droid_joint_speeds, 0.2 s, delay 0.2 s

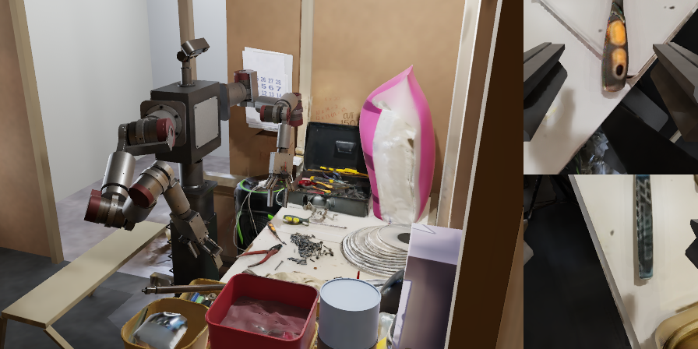R joints 100 -34 -35 -78 63 133 -82, 312 -589 143, 14 39 -91, 94 -34 0, 81. L joints -3 98 1 -64 -93 64 -41, 350 -66 116, 3 -36 -93, -73 -64 22, 49. Camera 902 -1736 881, -32 88 -34, 94 35 0

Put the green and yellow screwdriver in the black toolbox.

[0.00, 0.00, 0.00, 0.00, 0.00, 0.00, 0.00, 0.00, -0.28, -0.04, 0.50, -0.23, -0.19, -0.29, -0.64, 0.38]
